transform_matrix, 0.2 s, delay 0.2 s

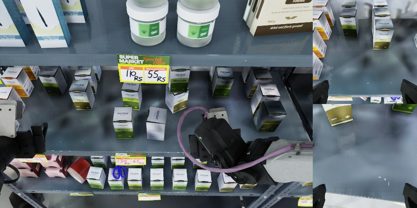R 279 -115 81, 74 6 -66, 13 -99 5, 86. L 244 359 180, 88 1 -47, 1 -100 0, 77. Camera -82 34 672, 63 1 -77, 1 -100 0
right matrix: 0.656 0.127 0.744 0.279 0.122 -0.991 0.061 -0.115 0.745 0.051 -0.665 0.081; gripper: 0.086
left matrix: 0.473 0.007 0.881 0.244 0.004 -1.000 0.005 0.359 0.881 0.001 -0.473 0.180; gripper: 0.077

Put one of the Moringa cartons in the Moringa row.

right matrix: 0.555 0.051 0.830 0.276 0.054 -0.998 0.026 -0.014 0.830 0.031 -0.557 0.102
left matrix: 0.473 0.005 0.881 0.244 0.004 -1.000 0.004 0.359 0.881 0.002 -0.473 0.180; gripper: 0.078
